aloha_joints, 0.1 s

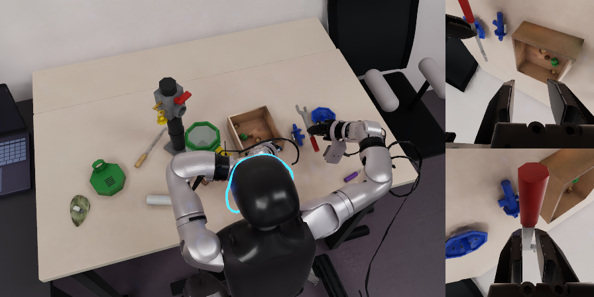R joints -44 -82 33 33 -80 -54 -26, 323 -298 90, 59 40 -70, 5 85 53, 12. L joints -109 21 -84 -18 22 34 -67, 270 -122 157, 58 -39 -72, 0 88 -48, 36. Camera -237 159 1067, 50 -15 -85, -29 -96 0
[-1.906, 0.368, -1.459, -0.313, 0.376, 0.593, -1.165, 0.42, -0.762, -1.435, 0.581, 0.578, -1.392, -0.940, -0.458, 0.14]

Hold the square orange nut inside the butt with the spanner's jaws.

[-1.907, 0.363, -1.470, -0.304, 0.389, 0.591, -1.152, 0.43, -0.789, -1.343, 0.546, 0.500, -1.328, -0.935, -0.553, 0.00]
